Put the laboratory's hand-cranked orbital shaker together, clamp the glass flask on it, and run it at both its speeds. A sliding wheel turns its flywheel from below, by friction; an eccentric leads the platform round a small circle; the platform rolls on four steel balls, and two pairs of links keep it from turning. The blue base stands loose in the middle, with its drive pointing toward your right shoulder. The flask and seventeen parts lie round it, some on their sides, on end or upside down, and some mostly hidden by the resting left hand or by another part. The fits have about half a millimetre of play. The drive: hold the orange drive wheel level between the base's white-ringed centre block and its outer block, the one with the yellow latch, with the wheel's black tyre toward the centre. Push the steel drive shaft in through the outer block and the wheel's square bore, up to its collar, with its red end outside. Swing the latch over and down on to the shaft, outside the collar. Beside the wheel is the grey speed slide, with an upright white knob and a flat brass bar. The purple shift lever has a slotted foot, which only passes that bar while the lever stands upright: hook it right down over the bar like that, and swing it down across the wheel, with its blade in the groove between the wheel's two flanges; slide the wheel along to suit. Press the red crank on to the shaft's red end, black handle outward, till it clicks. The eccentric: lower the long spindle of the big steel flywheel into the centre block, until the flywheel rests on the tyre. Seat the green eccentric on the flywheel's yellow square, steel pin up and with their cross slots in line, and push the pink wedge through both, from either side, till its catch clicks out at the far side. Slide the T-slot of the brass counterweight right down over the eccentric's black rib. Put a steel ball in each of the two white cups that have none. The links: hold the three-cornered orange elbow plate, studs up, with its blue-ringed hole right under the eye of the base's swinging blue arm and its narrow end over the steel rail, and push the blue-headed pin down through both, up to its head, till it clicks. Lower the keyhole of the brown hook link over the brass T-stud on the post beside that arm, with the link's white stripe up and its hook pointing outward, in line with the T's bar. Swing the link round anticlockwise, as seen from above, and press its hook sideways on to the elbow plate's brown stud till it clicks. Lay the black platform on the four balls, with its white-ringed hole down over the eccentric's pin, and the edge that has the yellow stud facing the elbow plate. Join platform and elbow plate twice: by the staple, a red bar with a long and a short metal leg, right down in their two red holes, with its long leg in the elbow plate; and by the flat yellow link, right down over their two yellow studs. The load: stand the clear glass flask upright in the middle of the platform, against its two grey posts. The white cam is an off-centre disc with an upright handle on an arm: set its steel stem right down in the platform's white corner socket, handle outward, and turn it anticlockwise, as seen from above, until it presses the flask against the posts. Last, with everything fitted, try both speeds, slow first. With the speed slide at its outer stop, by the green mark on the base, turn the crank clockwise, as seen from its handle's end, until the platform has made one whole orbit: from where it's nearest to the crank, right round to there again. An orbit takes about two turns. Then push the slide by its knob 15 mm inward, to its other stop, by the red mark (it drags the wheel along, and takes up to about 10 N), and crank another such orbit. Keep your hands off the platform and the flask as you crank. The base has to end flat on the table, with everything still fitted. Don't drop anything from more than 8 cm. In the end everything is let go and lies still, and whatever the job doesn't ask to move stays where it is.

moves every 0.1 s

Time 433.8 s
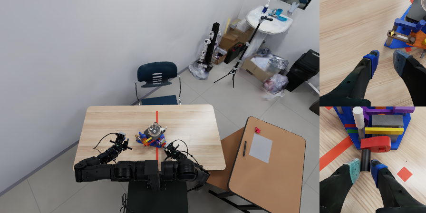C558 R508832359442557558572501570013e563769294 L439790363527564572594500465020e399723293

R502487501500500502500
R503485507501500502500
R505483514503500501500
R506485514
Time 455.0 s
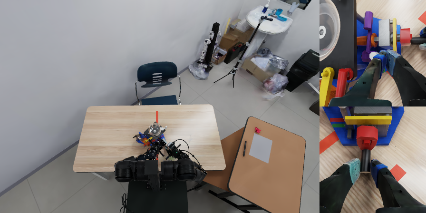C558 R511838363442555560572502569013e559771296 L500824366529570566566535433000e437776309

L501502496
L501502497
L500502496
L500502496
L500502497
hold
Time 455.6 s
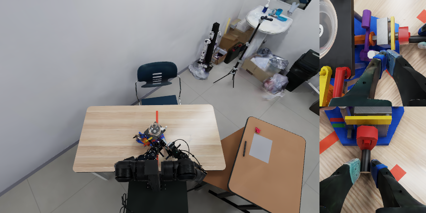C558 R511838363442555560572502569013e559771296 L500824365530570565565535433000e437776309

hold
hold
L498501501
L495503502
L494504503
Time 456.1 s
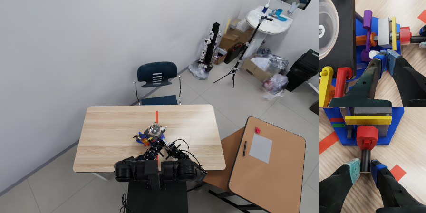C558 R511838363442555560572502569013e559771296 L499824366530569565565535433000e436776309

L494503503
L493502504
L493501505
L492500507
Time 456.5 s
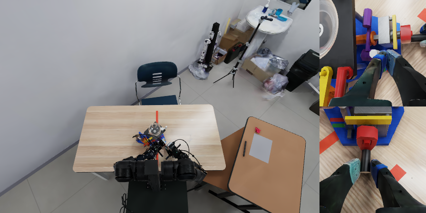C558 R511838363442555560572502569013e559771296 L499825366532570564564534431000e435775309

L491500508
L490500509
L488500511
L487500513501498502500
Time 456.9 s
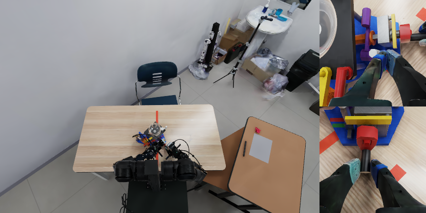C558 R511838363442555560572502569013e559771296 L499825366535570562563532429000e435775309

L486499514502497502500
L484499516503496503500e498499500
L482498518503496503500
L481498518503495503500
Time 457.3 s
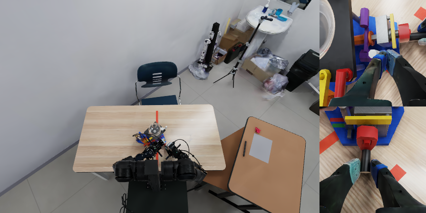C558 R511838363442555560572502569013e559771296 L499825366537571560562530427000e434775308

L479498520504494503500
L477498522504494503500
L500500500500500500500
L500500500500500500500
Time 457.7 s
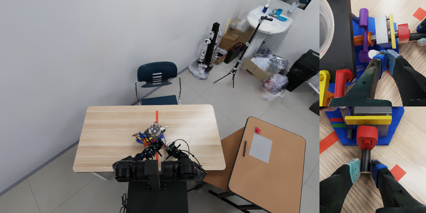C558 R511838363442555560572502569013e559771296 L499825366538571559561529426000e434775308

L499500502
L498500502
L498500502
L495494489
L493488476498499501500
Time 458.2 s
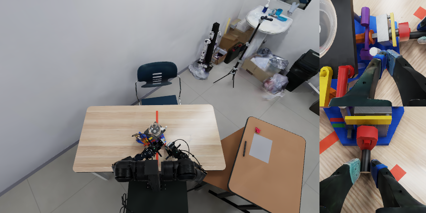C558 R511838363442555560572502569013e559771296 L497824364537571560562529427000e432774307

L484476473498498499500
L478467477498496497500
L468463488500493496500
L462462497500492495500
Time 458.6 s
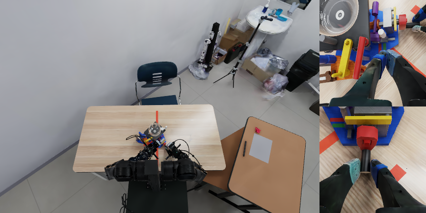C558 R511838363442555560572502569013e559771296 L489810358537569562568526431000e422769301

L456466500499491495500
L454470500499490495500
L457478500499491496500
L461483501498493497500
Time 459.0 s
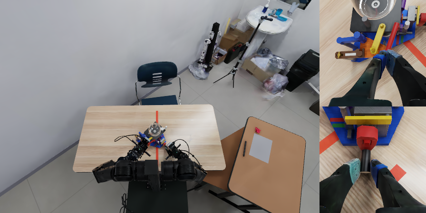C558 R511838363442555560572502569013e559771296 L473799358534567566578519440000e410758296

L465487501498494498500
L465488503499494497500
L464489503499493497500
L465491503498493498500
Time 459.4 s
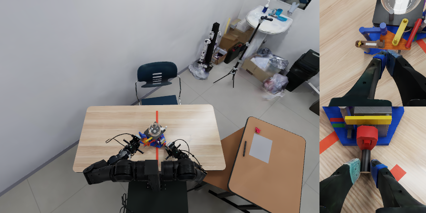C558 R511838363442555560572502569013e559771296 L460793360532566568584513448000e403744293

L465492503498493497500
L466494504498493497500
L467497503498494498500
L476499501498496499500
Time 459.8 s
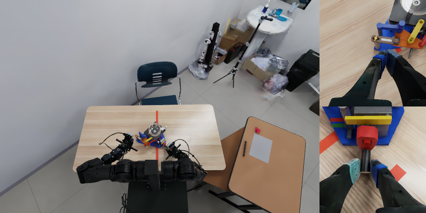C558 R511838363442555560572502569013e559771296 L449790362530565570589507455000e400731293

L480501501498495499500
L483502501498495498500
L485502501499495498500
L487502500499496498500
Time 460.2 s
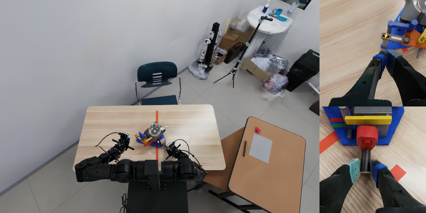C558 R511838363442555560572502569013e559771296 L443789363528564572592504461000e399725294

L490502500499497498500
L490503499498497499500
L492503499499497499500
L492502500499498498500
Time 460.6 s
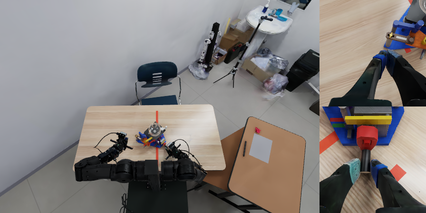C558 R511838363442555560572502569013e559771296 L440789364527564572593502464000e399723294

L493502500499498498500
L494502500
L498502499
L499502499
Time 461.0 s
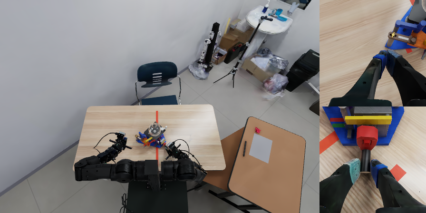C558 R511838363442555560572502569013e559771296 L439790364527563573594501465000e399722294

L499502499
L499501499
L500501498
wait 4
R498500497
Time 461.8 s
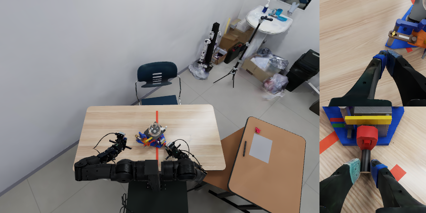C558 R511838363442555560572501569013e559771296 L438790364526564572594500465000e399722294

R495500494499500499500
R498498494
R500496494499500499500
R499494494
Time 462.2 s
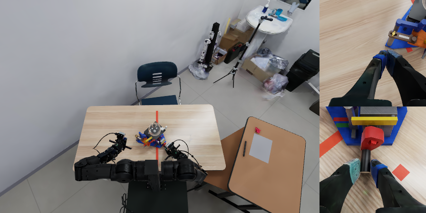C558 R510837361443557559573500569013e560771295 L438790364526564572594500465000e399722294

R499492496
R499490497
R500488498
R500487500
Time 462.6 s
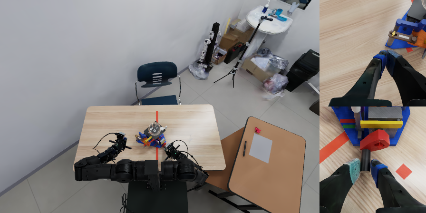C558 R509835360444558559572500569013e561770293 L438790364526564572594500465000e399722294

R501486502
R502485503
R502485504501501503500
R504483509502501502500
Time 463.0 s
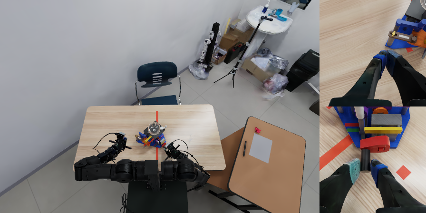C558 R509832359443559557571501570013e563769293 L438790364526564572594500465000e399722294

R505482513503501502500
R507482516504501502500
R508481520505502502500
R511485519504502501500
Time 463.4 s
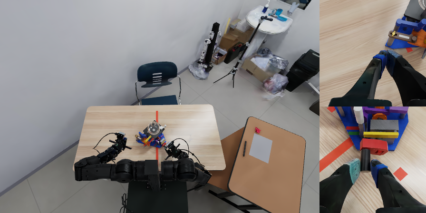C558 R509829360441559555569503572013e564768293 L438790364526564572594500465000e399722294

R514488520504503500500
R515489522505504501500
R516488524505505501500
R515489526506506501500
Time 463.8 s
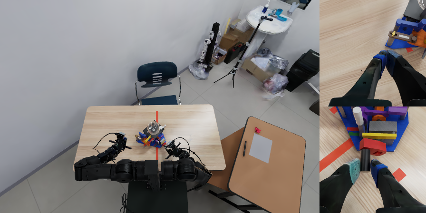C558 R510829360438558552567505574013e565767294 L438790364526564572594500465000e399722294

R515490528506506501500
R515494527507506500500
R516497527507507498500
R518499528507508497500
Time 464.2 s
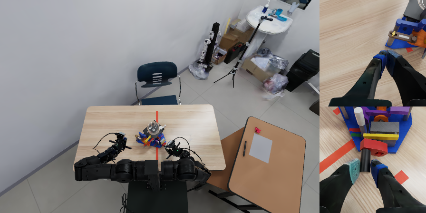C558 R509830360434556550565509575013e564768295 L438790364526564572594500465000e399722294

R520500529507508496500
R521502529507509496509
R522504529507509495500
R523504528506509495500
